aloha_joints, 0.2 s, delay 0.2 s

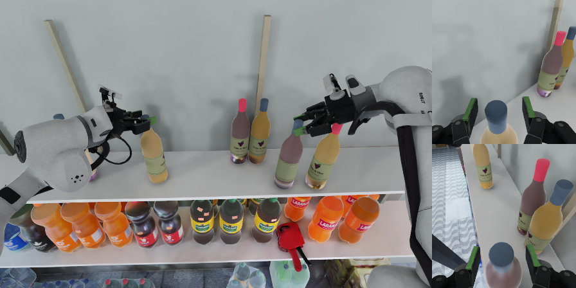R joints 19 2 -34 -76 60 84 -77, 585 -251 268, 22 82 -54, 97 -26 -1, 60. L joints -82 -44 56 -112 19 157 18, 625 239 290, 76 -58 -29, -60 -80 0, 60. Camera -22 17 710, 77 -1 -64, -2 -100 -1
[-1.428, -0.764, 0.979, -1.949, 0.338, 2.746, 0.315, 0.70, 0.332, 0.043, -0.592, -1.325, 1.040, 1.461, -1.346, 0.70]

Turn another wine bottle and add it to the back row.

[-0.798, -0.426, 0.573, -2.050, 0.539, 2.928, -0.290, 0.70, 0.341, 0.033, -0.593, -1.334, 1.022, 1.473, -1.353, 0.70]
